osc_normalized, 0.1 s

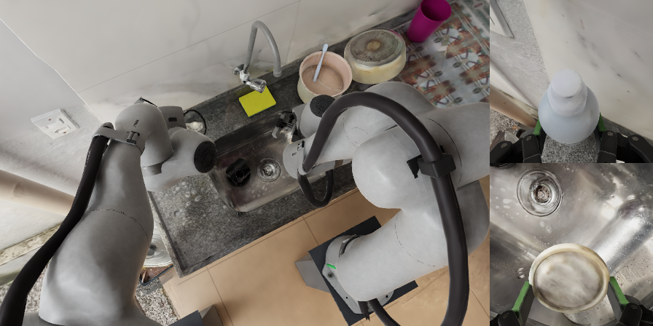R 360 -357 1, -2 -2 -100, 63 -78 0, 86. L 587 87 196, 68 38 -63, 48 -87 0, 56. Camera 124 -13 1104, 25 -13 -96, -45 -89 0

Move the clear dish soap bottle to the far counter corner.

[-0.003, 0.001, -0.052, 0.000, 0.000, 0.000, -0.02, 0.002, 0.016, -0.017, 0.000, 0.000, 0.000, 0.63]
